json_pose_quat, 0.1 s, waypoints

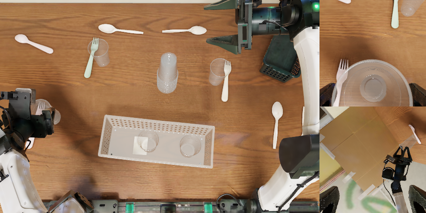R 403 -83 378, 15 94 -30, -60 -16 -78, 72. L 273 367 154, 72 -8 -69, -6 -100 5, 73. Camera 25 35 904, 33 -1 -94, 0 -100 1
{"right": {"position": [0.403, -0.083, 0.378], "rotation": [0.576, -0.750, 0.298, 0.132], "gripper": 0.072}, "left": {"position": [0.273, 0.367, 0.154], "rotation": [0.036, 0.919, -0.017, 0.391], "gripper": 0.073}}

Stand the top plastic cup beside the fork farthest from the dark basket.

{"right": {"position": [0.402, -0.083, 0.380], "rotation": [0.576, -0.751, 0.296, 0.129], "gripper": 0.071}, "left": {"position": [0.269, 0.390, 0.139], "rotation": [0.017, 0.933, -0.005, 0.359], "gripper": 0.071}}
